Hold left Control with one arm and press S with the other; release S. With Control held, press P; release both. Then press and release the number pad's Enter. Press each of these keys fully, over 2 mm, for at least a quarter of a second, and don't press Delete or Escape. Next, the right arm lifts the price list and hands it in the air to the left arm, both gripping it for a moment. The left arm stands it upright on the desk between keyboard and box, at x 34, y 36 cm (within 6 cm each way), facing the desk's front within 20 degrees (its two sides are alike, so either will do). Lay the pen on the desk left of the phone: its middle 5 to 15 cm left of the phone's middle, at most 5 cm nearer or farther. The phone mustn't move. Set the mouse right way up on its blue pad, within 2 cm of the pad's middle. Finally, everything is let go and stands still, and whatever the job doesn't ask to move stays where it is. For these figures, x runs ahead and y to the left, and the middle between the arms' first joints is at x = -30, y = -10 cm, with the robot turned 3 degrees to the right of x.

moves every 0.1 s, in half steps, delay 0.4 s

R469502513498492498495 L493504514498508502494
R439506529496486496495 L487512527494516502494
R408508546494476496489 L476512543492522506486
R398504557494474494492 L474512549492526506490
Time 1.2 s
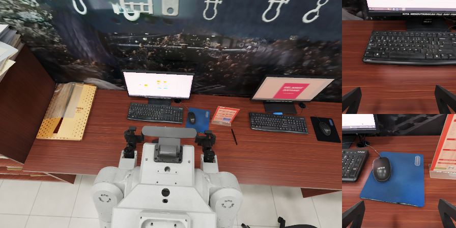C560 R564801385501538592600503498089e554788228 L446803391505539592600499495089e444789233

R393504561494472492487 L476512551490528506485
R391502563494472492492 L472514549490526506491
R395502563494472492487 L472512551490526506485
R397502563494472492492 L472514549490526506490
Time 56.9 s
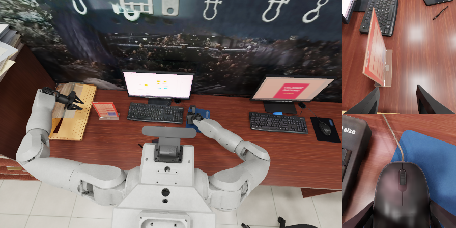C560 R547830430489582556598500519062e623758322 L358771416574567502502500400045e350717313

hold
hold
R502482500
R506464500
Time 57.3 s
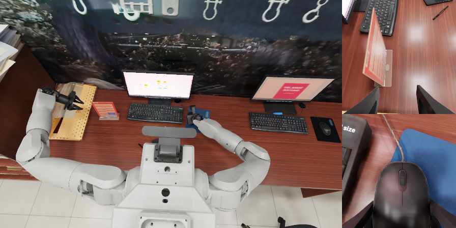C560 R548831430489582556598500519062e623758321 L358771416574567502502500400045e350717313

R530460495
R562466491
R574486491
R566502491
R538516492
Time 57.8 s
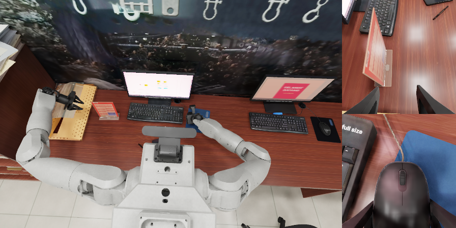C560 R547827429487582555598501520062e625756320 L358771416574567502502500400045e350717313

R520526495e501510484
R508526498e493516488
R502528496
R498520496
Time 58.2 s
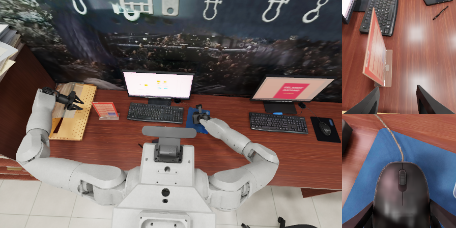C560 R559825428489582556598500519062e631753316 L358771416574567502502500400045e350717313

R498512500
R500506502
R500502502
hold
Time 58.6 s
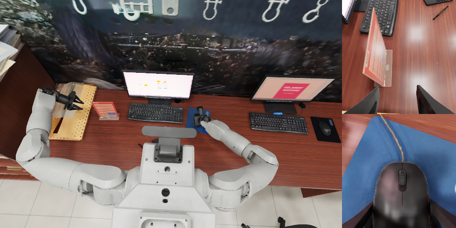C560 R560830427489583555598500519062e630754315 L358771416574567502502500400045e350717313

hold
hold
hold
R500500502502502502525
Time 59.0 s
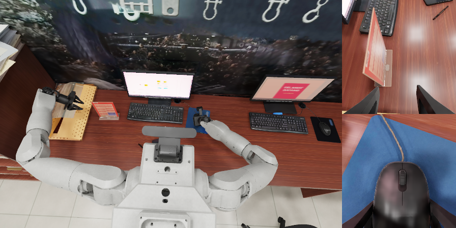C560 R560831427489582555598500519062e630755315 L358771416574567502502500400045e350717313

R500502502500502500525
R500502498500500500519
hold
hold
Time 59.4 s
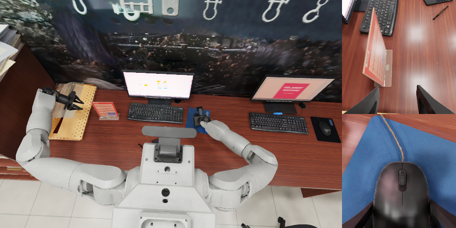C560 R560830428489582556598500519067e630755315 L358771416574567502502500400045e350717313

hold
hold
R502474494
R503448488
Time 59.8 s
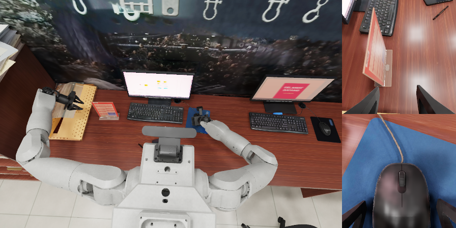C560 R560831428489582556598500519085e631754315 L358771416574567502502500400045e350717313

R515422475
R526412465
R532422457
R534436454
R528456459
R524468461
